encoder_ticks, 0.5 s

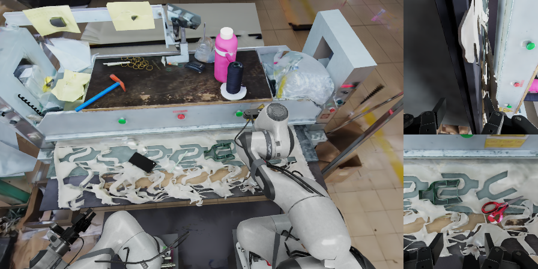R joints 2 -43 -3 -155 -2 127 0, 389 -257 380, 26 0 -97, 0 -100 0, 60. L joints -52 -68 145 -113 -22 110 59, 225 586 23, 81 -57 -13, 10 -8 99, 58. Camera -133 4 1296, 53 -3 -84, -7 -100 -1
2074,1561,2011,288,2022,3490,2044,60,1460,1269,3699,760,1796,3299,2716,58

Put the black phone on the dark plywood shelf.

2074,1563,2011,291,2022,3490,2044,60,1471,1273,3687,766,1797,3286,2701,58
